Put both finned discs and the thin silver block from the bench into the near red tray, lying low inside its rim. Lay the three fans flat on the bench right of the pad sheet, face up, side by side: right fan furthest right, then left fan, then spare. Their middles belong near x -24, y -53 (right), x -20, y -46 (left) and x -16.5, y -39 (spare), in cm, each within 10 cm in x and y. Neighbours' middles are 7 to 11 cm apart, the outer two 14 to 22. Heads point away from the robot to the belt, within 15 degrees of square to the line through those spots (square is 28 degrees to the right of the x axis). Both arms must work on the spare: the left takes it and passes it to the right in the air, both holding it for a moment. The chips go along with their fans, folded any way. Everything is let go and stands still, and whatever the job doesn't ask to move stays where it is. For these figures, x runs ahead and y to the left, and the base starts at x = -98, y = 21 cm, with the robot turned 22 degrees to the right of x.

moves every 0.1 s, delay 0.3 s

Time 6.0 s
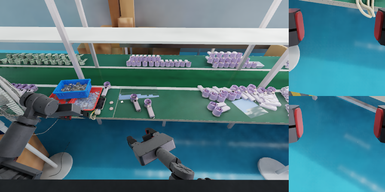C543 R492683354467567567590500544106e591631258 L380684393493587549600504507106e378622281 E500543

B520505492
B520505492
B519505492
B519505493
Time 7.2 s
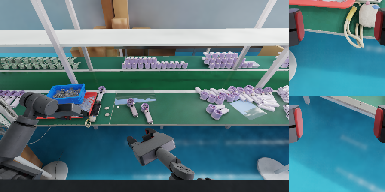C543 R491678354467567566590500545106e590627259 L379679393493587549600504507106e377617280 E500543

B520505492
B520505492
B520505492
B520506492
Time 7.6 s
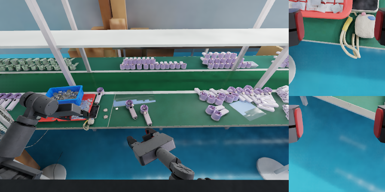C542 R493677353466567566589500545106e592626259 L381678392493587549600504508106e379616279 E500543

B519506492
B519506492
B519505493
B520505492
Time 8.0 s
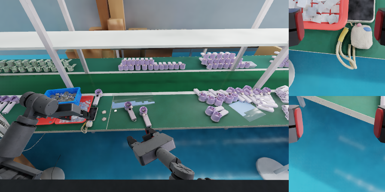C542 R490680357466567566589500545106e590628262 L378681395493587549600504508106e377619282 E500543

B520505492
B520505492
B520505492
B520506492
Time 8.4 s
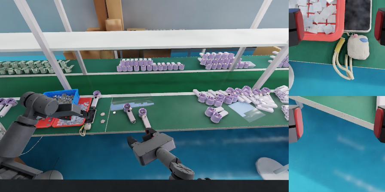C543 R489681355466567566589500545106e588629261 L376682394493587549600504508106e375620281 E500543

B520506492
B520506492
B520505492
B520505492
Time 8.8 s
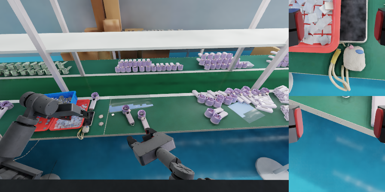C543 R491682355467567566590500545106e590630260 L379683394493587549600504507106e377621282 E500543

B519505492
B519505492
B519506492
B519506493
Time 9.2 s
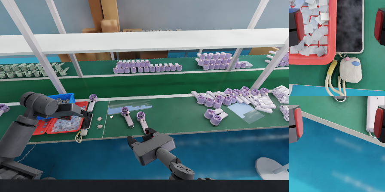C543 R488684352467567566590500545106e587633258 L375685392493587549600504507106e374623279 E500543

B520506492
B520505492
B520505492
B520505492
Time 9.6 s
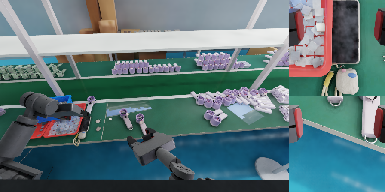C542 R496676357466567566589500545106e595624262 L383677396493587549600504508106e382615283 E500543

B520505492
B520505492
B520505492
B520506492
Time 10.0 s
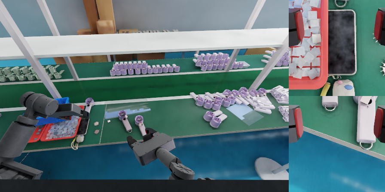C542 R491682356466567566589500545106e590630262 L378683395493587549600504508106e377621282 E500543

B519506493
B519506492
B519505492
B519505492
